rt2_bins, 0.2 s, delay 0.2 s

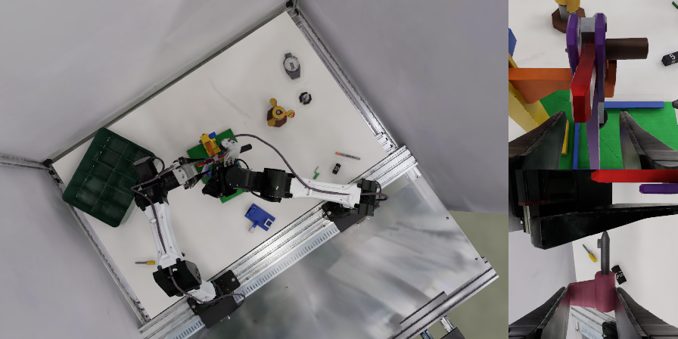R 307 80 291, 56 61 -56, -9 -63 -77, 34. L 383 60 216, -12 -97 -21, -99 12 0, 38. Camera 205 -15 1425, 6 -4 -100, -56 -83 0

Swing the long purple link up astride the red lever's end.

0 128 128 128 128 128 128 255 128 128 128 128 128 128 156
